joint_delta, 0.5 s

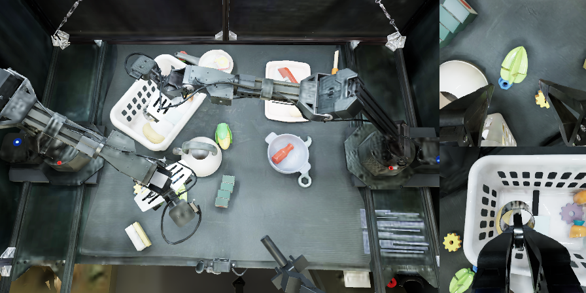R joints -9 43 -44 -2 57 22, 99 189 151, 12 54 -84, 89 -44 -16, 7. L joints -23 2 24 2 56 25, -126 136 97, -2 -12 -99, -64 76 -8, 61. Camera -279 -2 925, 32 2 -95, 2 -100 -1

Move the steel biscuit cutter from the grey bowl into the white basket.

R495504573503409502493 L465562446525560505500
